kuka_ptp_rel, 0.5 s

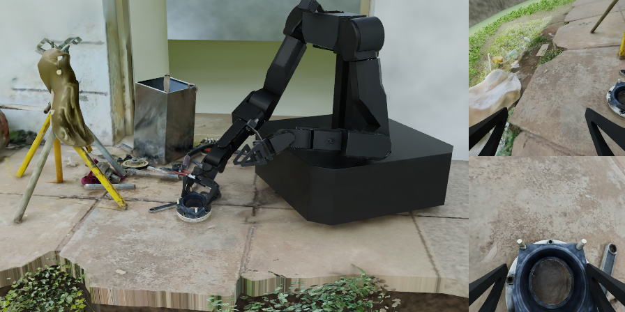R joints -31 -4 40 -32 -4 5 18, 533 7 74, 60 31 -74, 63 -76 19, 98. L joints -4 -12 -4 104 -6 -3 -32, 442 236 291, 92 1 -38, -12 -95 -30, 99. Camera 993 1683 878, -32 -88 -34, -94 34 0

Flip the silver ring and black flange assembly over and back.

R: PTP_REL {A1 5.40, A2 5.09, A3 -0.97, A4 -26.38, A5 -1.60, A6 0.23, A7 18.80}
R: GRIP(100.0)
